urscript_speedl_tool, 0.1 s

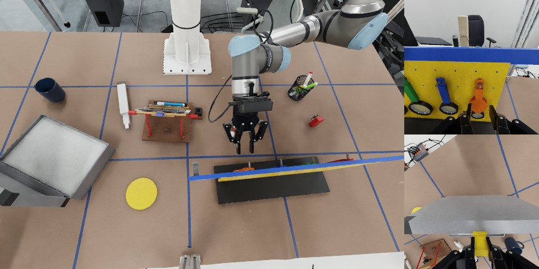R -594 474 132, 13 95 29, -91 0 40, 25. L 163 558 202, 8 64 -76, -99 0 -11, 40. Camera 804, 4 91 41, 100 -5 0

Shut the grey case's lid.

speedl(in_tool([-0.141, -0.001, 0.048, 0.02, 0.47, -0.01]), a=5) # right
rq_move(255) # right
speedl(in_tool([0.000, 0.000, 0.000, 0.00, 0.00, 0.00]), a=5) # left
rq_move(139) # left
